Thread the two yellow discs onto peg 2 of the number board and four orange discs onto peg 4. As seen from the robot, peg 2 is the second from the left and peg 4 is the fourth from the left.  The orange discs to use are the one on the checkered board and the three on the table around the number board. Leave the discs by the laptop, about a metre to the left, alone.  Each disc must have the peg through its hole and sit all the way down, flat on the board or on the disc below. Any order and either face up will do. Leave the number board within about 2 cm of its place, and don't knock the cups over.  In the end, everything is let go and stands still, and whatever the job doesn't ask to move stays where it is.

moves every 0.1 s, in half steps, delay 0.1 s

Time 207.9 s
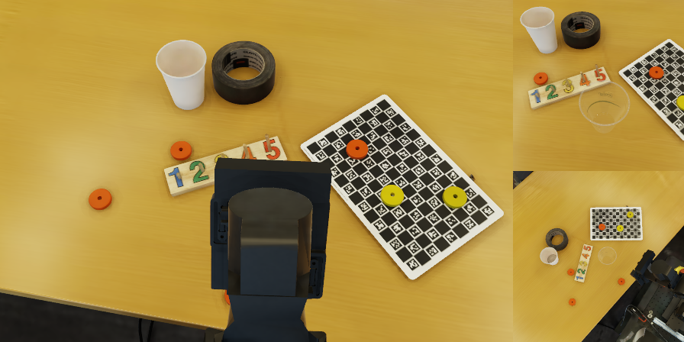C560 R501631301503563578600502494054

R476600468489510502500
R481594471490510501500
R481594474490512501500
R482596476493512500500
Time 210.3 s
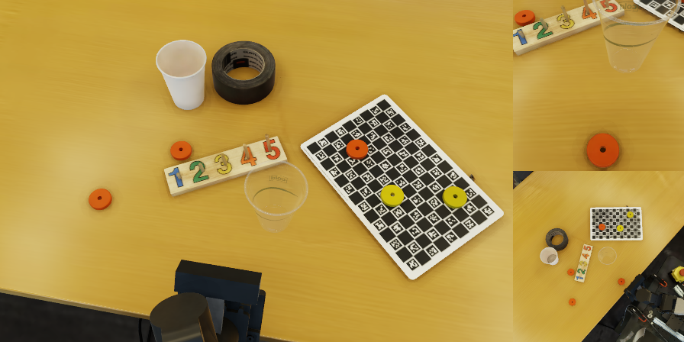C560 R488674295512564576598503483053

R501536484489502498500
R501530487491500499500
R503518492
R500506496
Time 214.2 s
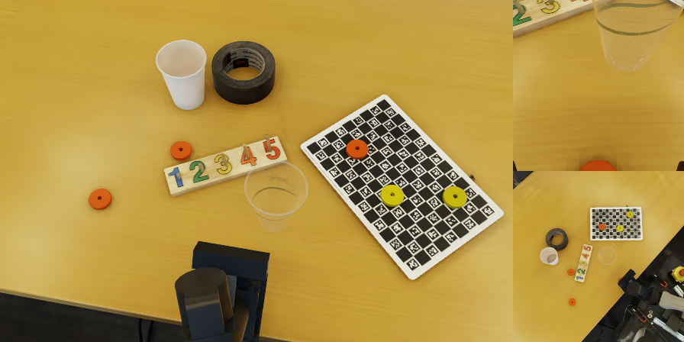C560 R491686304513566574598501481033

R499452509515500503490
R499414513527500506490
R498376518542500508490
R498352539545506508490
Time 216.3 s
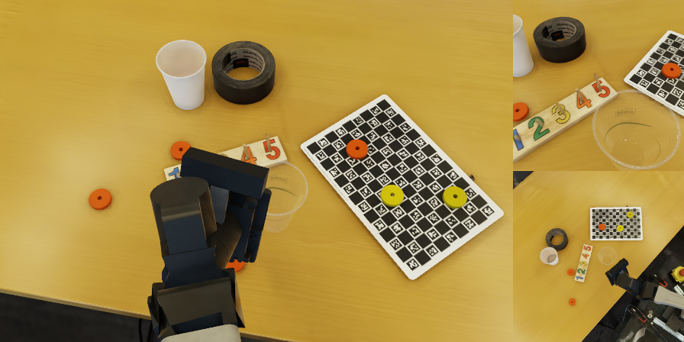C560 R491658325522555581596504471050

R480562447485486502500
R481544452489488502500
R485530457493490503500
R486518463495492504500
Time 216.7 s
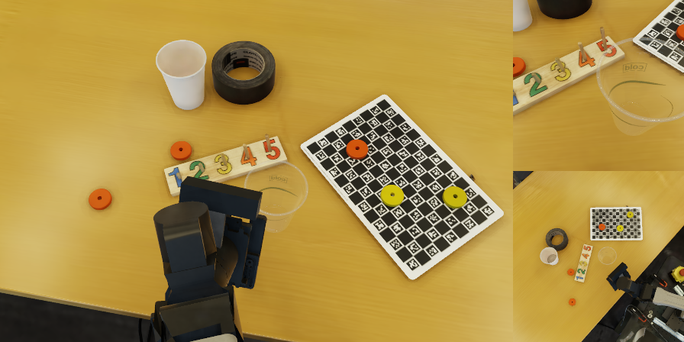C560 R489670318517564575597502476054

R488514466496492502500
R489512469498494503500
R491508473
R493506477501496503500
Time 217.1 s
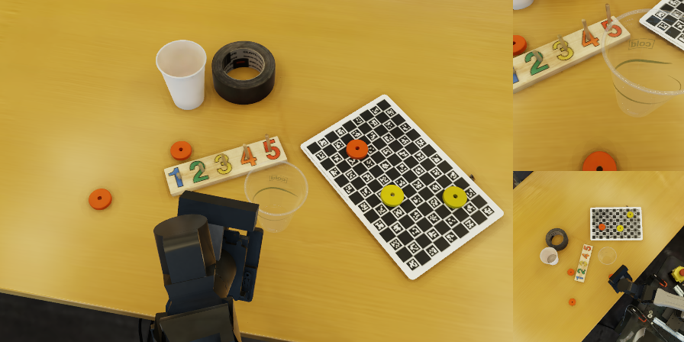C560 R488674314515567573598501479054

R494502480502496501500
R494502480502496501500
R492502478502496501500
R492502478501496503500
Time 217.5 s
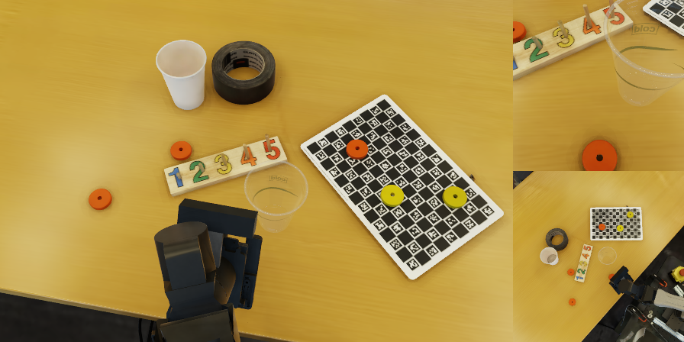C560 R487676311514569571598501480054

R495498482
R496494488
R498492489
R498492489
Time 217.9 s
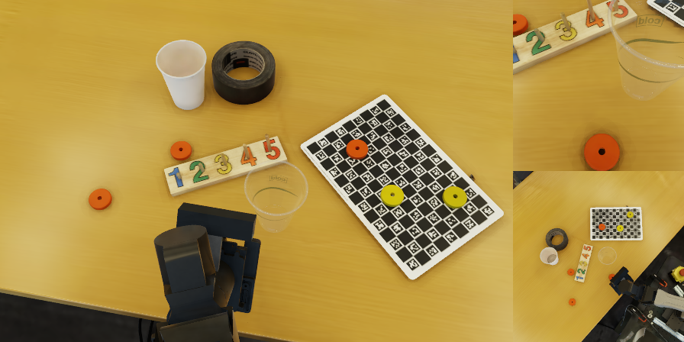C560 R487677310513570571598502481054

R500490488
R500490488
R498492492
R498496496
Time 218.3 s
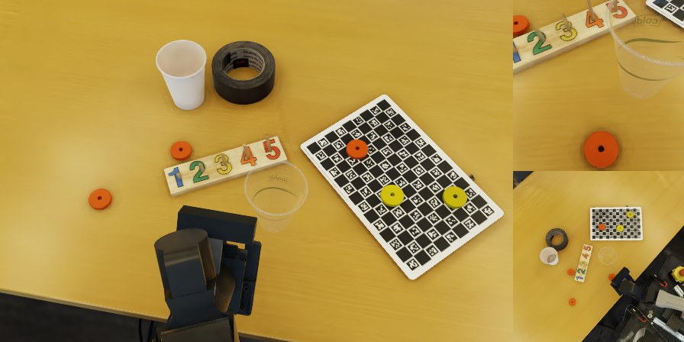C560 R487676309512569571598502481054

hold
hold
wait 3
R505498522504500500500
R509498541507500500500
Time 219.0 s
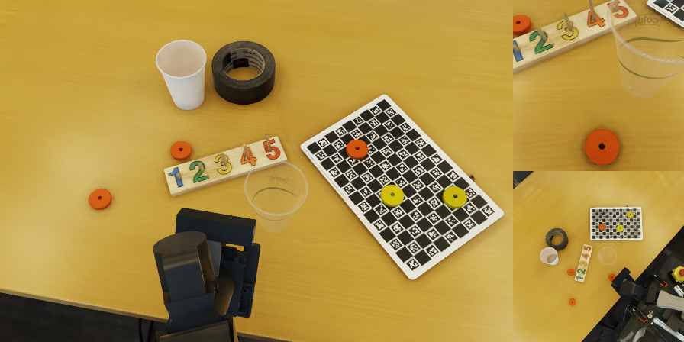C560 R486676309512568572598503482054

R516506560507500500500
R521518568504500498500
R522514562
R516518549
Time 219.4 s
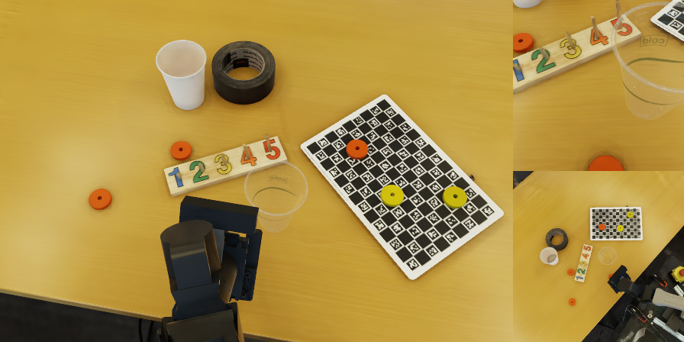C560 R487677316511565575598504482054

R513522539498500499500
R512522529
R511522516494500498500
R508516510494502498500
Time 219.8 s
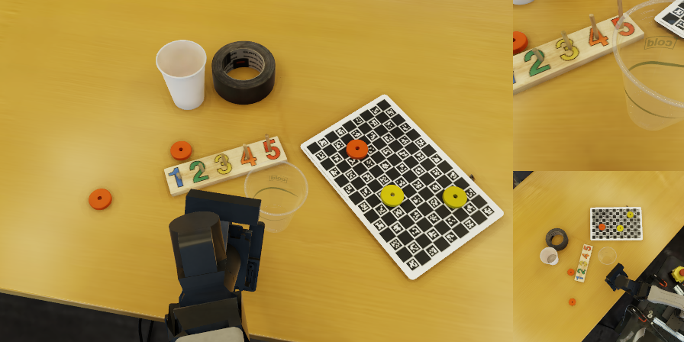C560 R488681319511566575599503483054

R508516505494502498500
R508520503492502497500
R507524497491502499500
R506528494489502498500
R505532492489502498500
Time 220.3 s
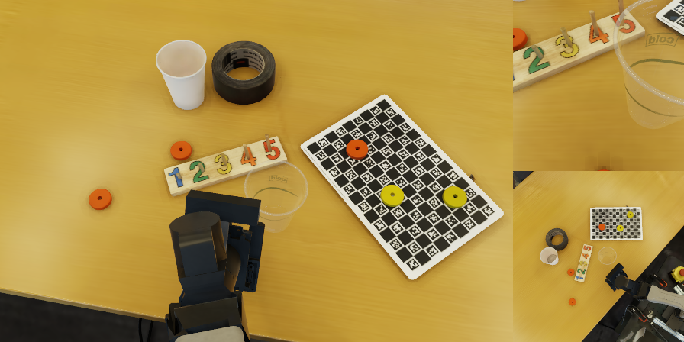C560 R488681319511566574599503483054

R505530492489502498500
R507530493489502498500
R509530494489502498500
R509530494489504498500
R508530495489502498500
R508528495491502499500
R504520498494502498500
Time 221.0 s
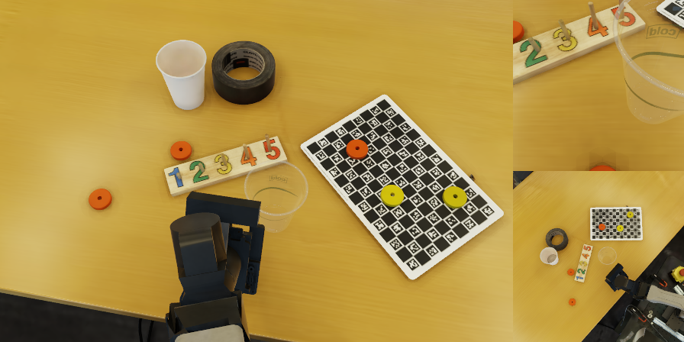C560 R488683318511568572599502483054

R503508499
R502504501
hold
hold
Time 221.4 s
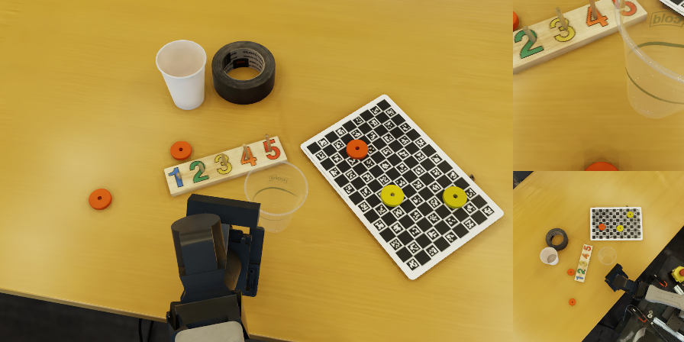C560 R488685318511570571599501483054

hold
hold
R501496503
hold
R501496503
R501496503
R501496503
R501496503
R501496503
R501496503
R501496503
R501496503
R501496503
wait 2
R505498503
R511498502
R511500502
R509500501
R504500500
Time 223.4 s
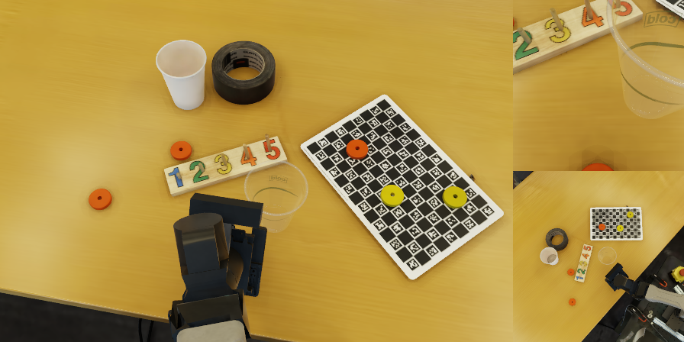C560 R489685318512570571598501482054

hold
hold
hold
hold
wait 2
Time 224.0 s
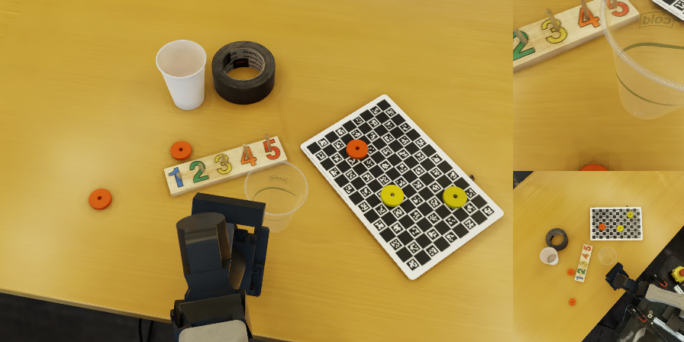C560 R490685318513570571598501482054

hold
hold
hold
hold
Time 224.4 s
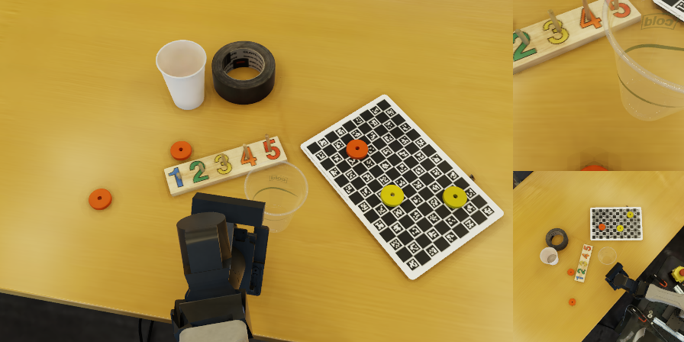C560 R490685318512570571598501482054

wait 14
R502504494497502501500
R501508491
R503508492
R502506494
hold
hold
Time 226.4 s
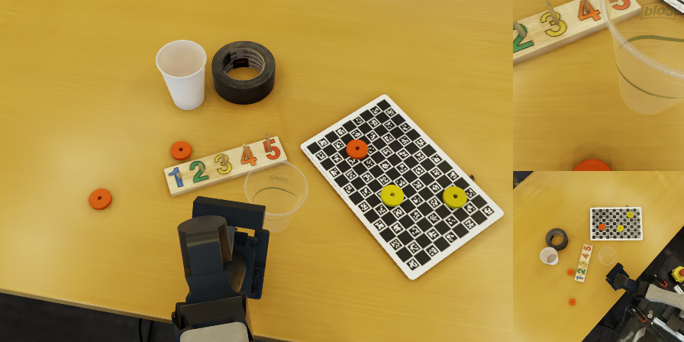C560 R490687317512571570598500482054

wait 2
R500498500500502500460
R500498500500502500460
R500498500499502502463
R500498500500502500468
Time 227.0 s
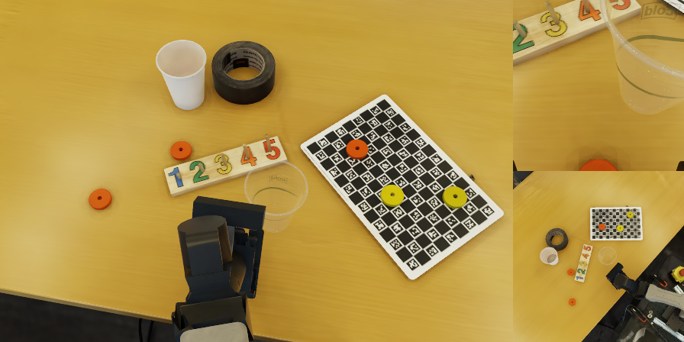C560 R490687317512571570598501482033

R500498500500502500468
R500498500500502500468
R498472503506500502490
R498446506515500503490
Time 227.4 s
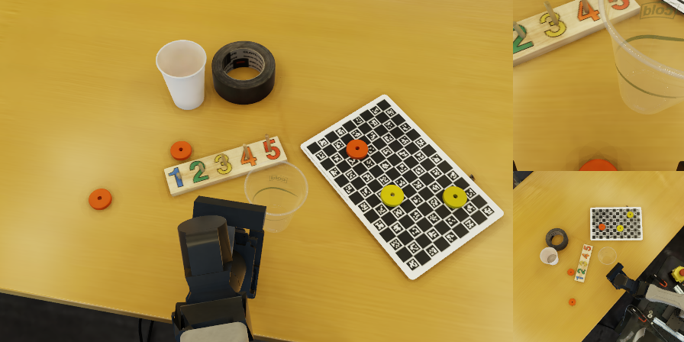C560 R490687317512571570598501482033

R498406511527500503490
R497374512537500505490
R497358519537502505490
R497356527536506504490
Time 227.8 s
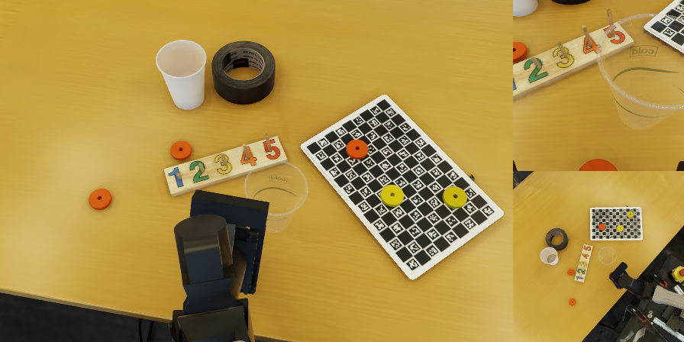C560 R490673318511562578598506482033

R502366560528514501490
R505368589523524501490
R506400601515528498490
R506448599505530496490
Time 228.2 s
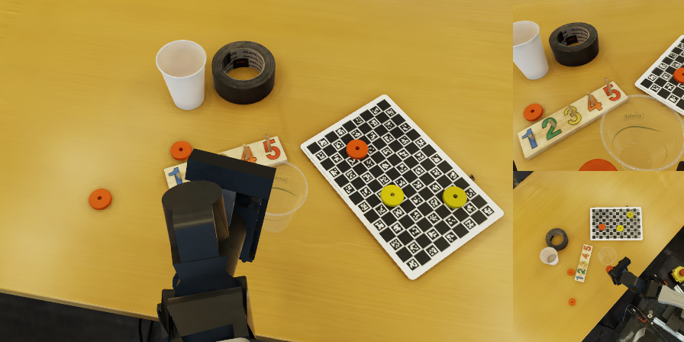C560 R491652327516551585596510475033

R504482590496528495490
R500492567498520496490
R500490571502522497490
R500494578502524494490
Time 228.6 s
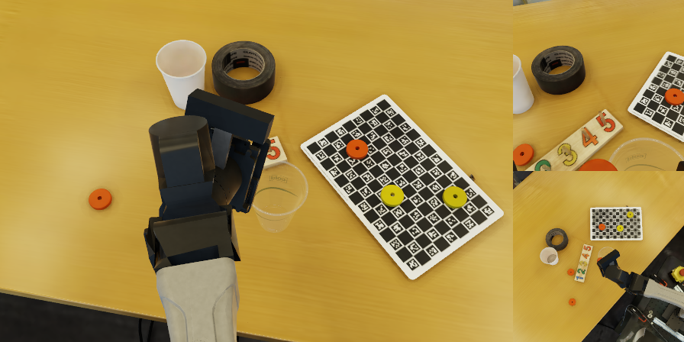C560 R493648340528552580592508462033

R496502595500528493490
R496510569499522494490
R496520566500522493490
R498522570501524491490
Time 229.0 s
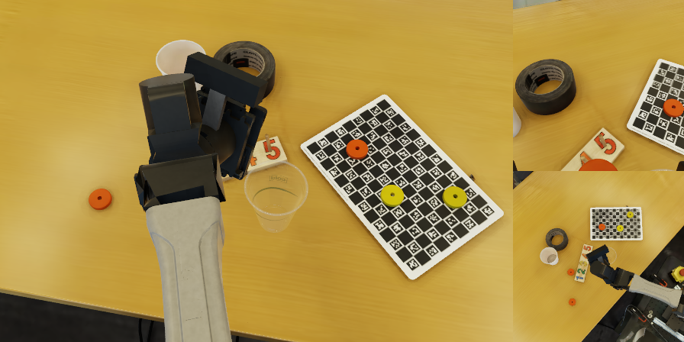C560 R493649351539553575587504451033

R496528588502528489490
R493530562501522491490
R493546548501516491490
R493550536498514492490
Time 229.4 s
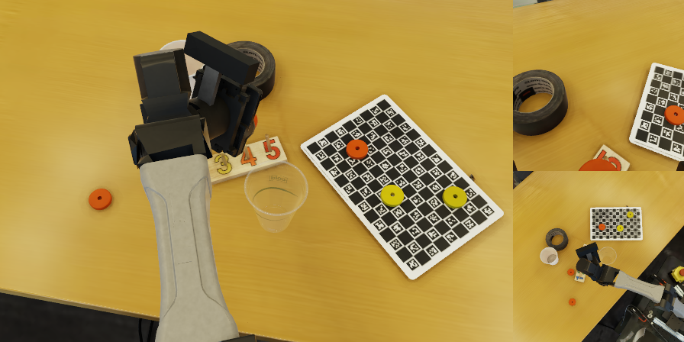C560 R494654362550553569581500441033

R492550535498512492490
R491544525497508493490
R488544516496504495490
R487538513495500497490
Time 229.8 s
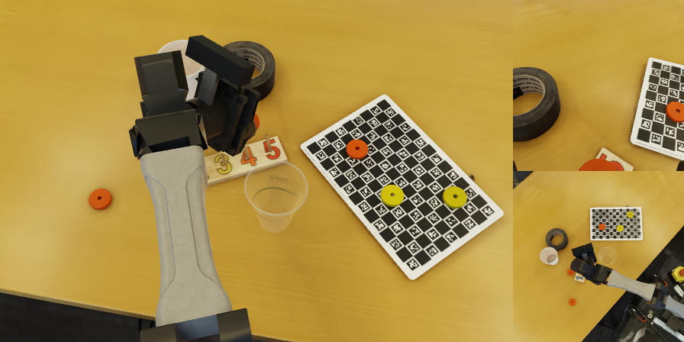C560 R495660366556552565577496436033

R487536513
R486536510
R487536506495498497490
R487542501492498495490
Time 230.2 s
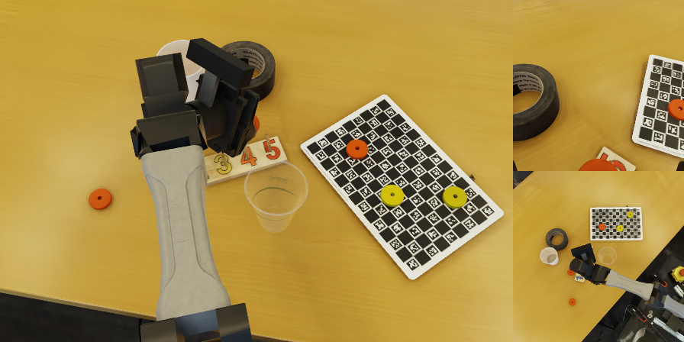C560 R494662367556552564577496436033

R489550498489498495490
R489554495487498494490
R490558494486498496490
R490558494486498496490
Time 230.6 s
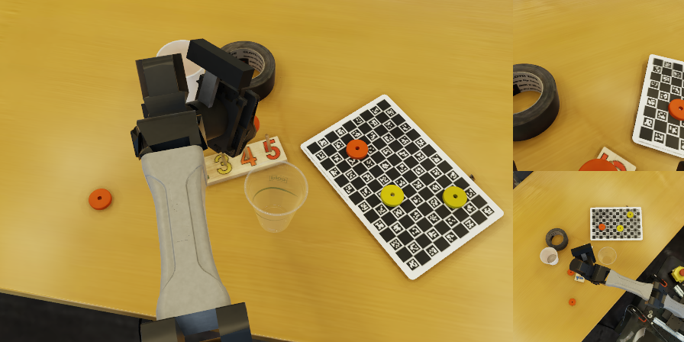C560 R495663366556553564577496436033

R489554495489498495490
R488548497489498495490
R488544500491498496490
R487536501493498496490
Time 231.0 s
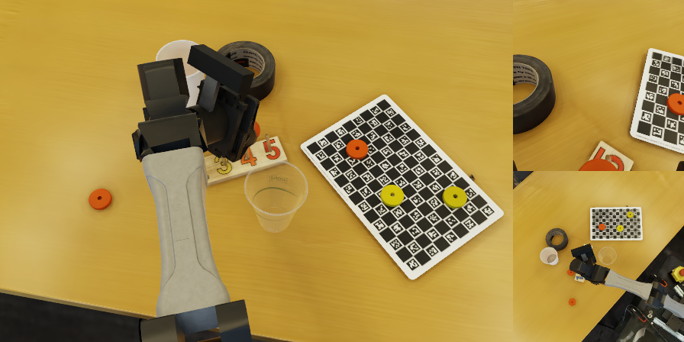C560 R495665365557554562577494436033

R487532501495498497490
R489526502
R492518502
R497510501
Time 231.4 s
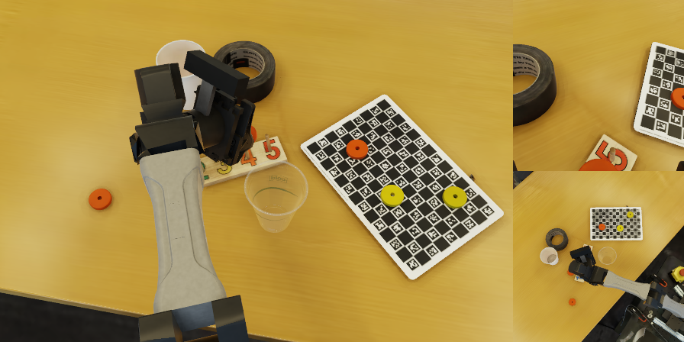C560 R493669365557555561577491437033

hold
hold
hold
hold
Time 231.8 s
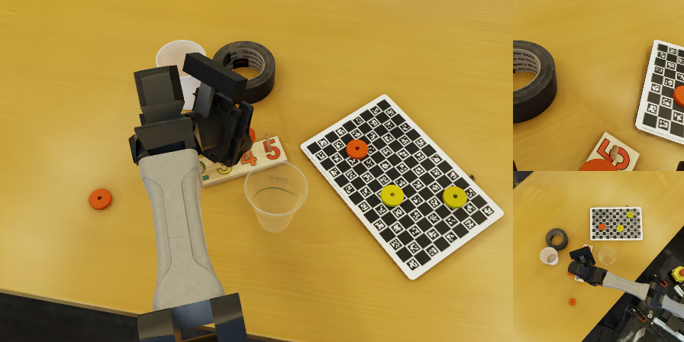C560 R493670366557555561577491437033

R501506498
R500512500498500499490
R499508497
R500506500496500500490
R498510499
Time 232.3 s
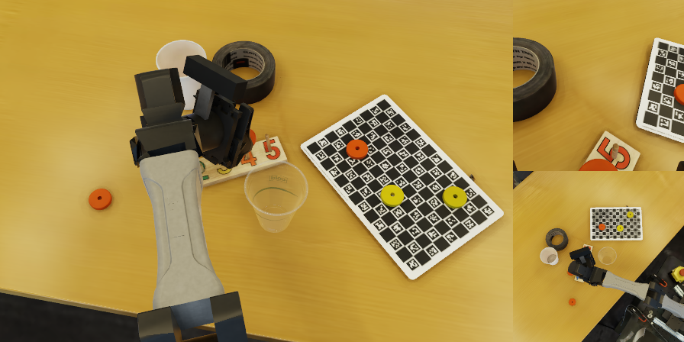C560 R493671365557555561577490437033

R498508503
R497500505
R497492505
R497490505
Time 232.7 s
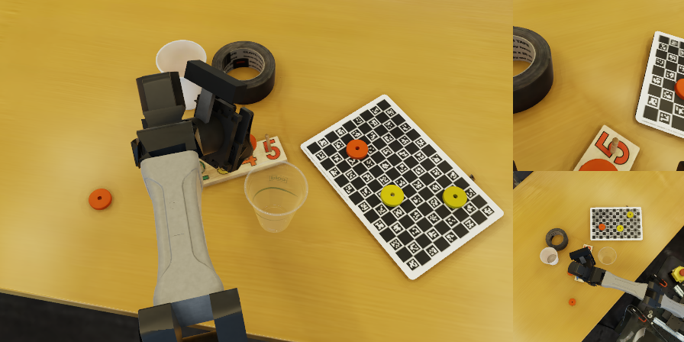C560 R493674365558556559577488437033

R497490505
R497490505
R497490505
R498492503
R499494502
hold
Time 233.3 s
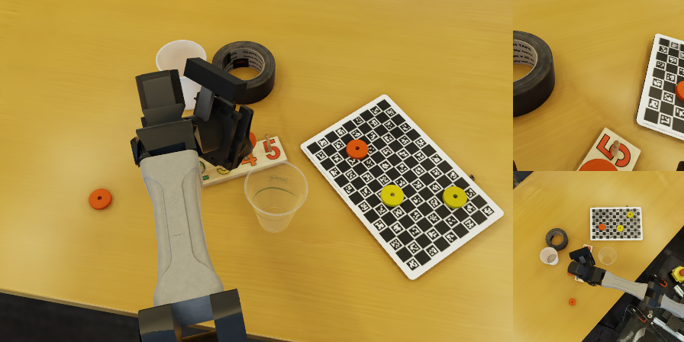C560 R493673365557556560577489437033

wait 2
R496502500
R494506501498498499490
R494506501
R496506500
R498504499
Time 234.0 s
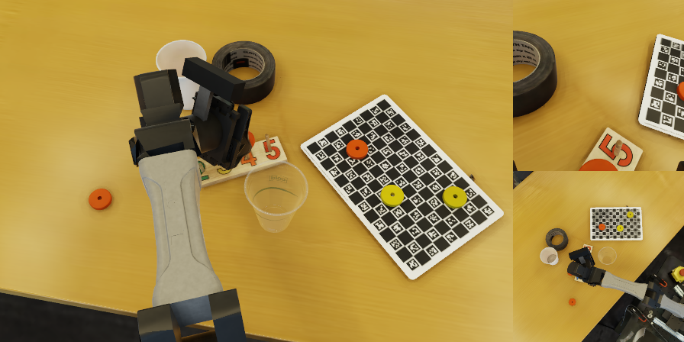C560 R492673366557556560577489437033

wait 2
R500508500
R500514500497500501490
R501518498
R501522498496500500490
R501520498
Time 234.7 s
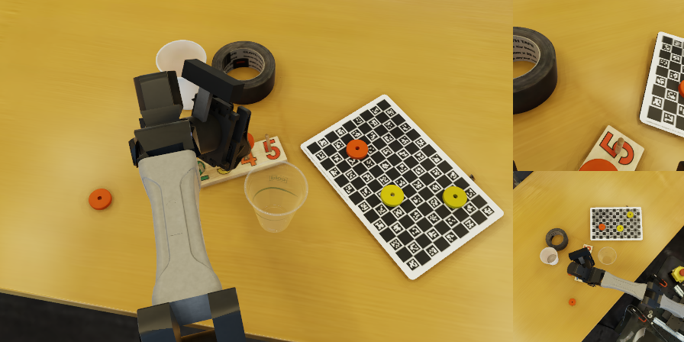C560 R492674366557556560577488437033

R501522498496500500490
R501522498
R501522498496500500490
R501516498
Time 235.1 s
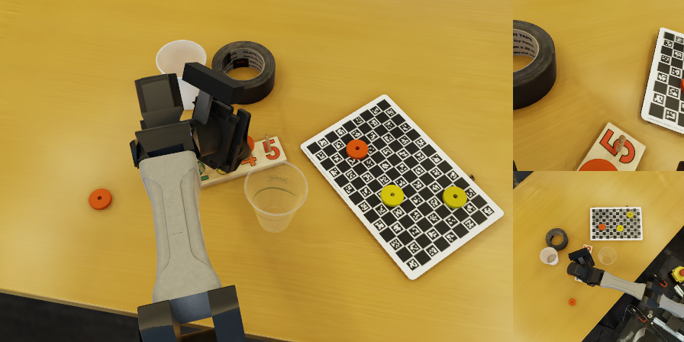C560 R492676366557557559577487438033

R501512498
R500508500
R501506498
R500506500
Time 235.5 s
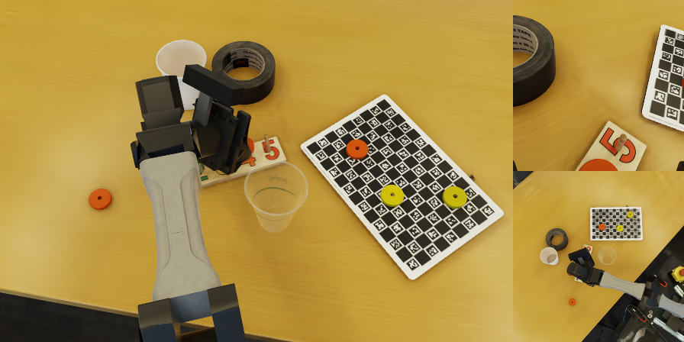C560 R492678366557557558577486438033

R500504500
R500504500
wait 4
R500498500500498500514
R500500500500498500514
